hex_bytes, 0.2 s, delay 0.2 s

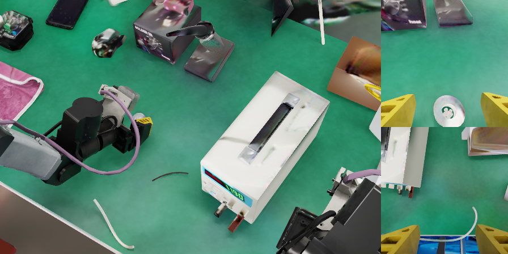R 182 635 171, 24 87 43, 87 0 -49, 52. L -122 896 522, 56 45 69, 79 -4 -61, 60. Camera 947, 0 88 48, 100 0 0

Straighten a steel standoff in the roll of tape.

8008008008008008007307FF7FF8007ED7FD7F75BF
